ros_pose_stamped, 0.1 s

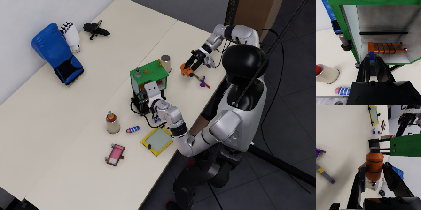R 286 -164 106, 28 81 -52, 40 40 83, 38. L 366 73 139, 80 -46 -39, -50 -86 0, 10. Camera -96 729 1237, 29 -48 -83, -85 -52 0
right_pose: {position: {x: 0.2858, y: -0.1639, z: 0.1059}, orientation: {x: 0.252, y: 0.835, z: 0.488, w: 0.019}}
right_gripper: {position: 0.0377}
left_pose: {position: {x: 0.3662, y: 0.0726, z: 0.1394}, orientation: {x: 0.805, y: -0.216, z: 0.533, w: 0.145}}
left_gripper: {position: 0.0100}

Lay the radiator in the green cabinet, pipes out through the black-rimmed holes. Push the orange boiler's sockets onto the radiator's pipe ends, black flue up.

right_pose: {position: {x: 0.2937, y: -0.1523, z: 0.1219}, orientation: {x: 0.371, y: 0.712, z: 0.596, w: 0.022}}
right_gripper: {position: 0.0000}
left_pose: {position: {x: 0.3709, y: 0.0727, z: 0.1393}, orientation: {x: 0.805, y: -0.214, z: 0.535, w: 0.139}}
left_gripper: {position: 0.0000}
